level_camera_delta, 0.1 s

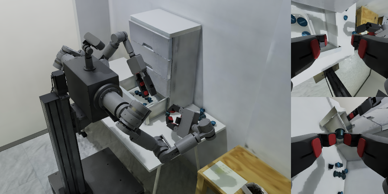R 162 1171 1499, -43 33 84, 28 -84 47, 3. L 29 1099 1644, 41 81 -42, 37 -57 -73, 106. Camera 1316, 0 56 83, 100 0 0

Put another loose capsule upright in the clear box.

R488485480489508550497 L518491458484503493501
